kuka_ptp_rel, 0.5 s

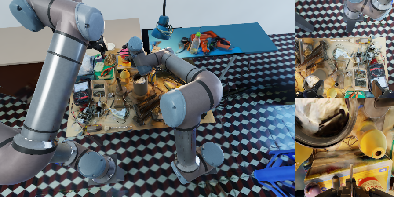R joints 111 -65 89 -139 -94 28, 657 70 201, 45 8 -89, 9 99 14, 4. L joints 61 -98 67 -58 -90 -28, 391 234 518, -1 0 -100, 0 100 0, 87. Camera -118 30 1006, 50 -3 -86, -8 -100 -1

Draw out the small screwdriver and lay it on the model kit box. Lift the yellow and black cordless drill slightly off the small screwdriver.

R: PTP_REL {A1 0.26, A2 1.80, A3 0.28, A4 -2.07, A5 -0.12, A6 0.23}
R: GRIP(0.4)
L: GRIP(87.6)
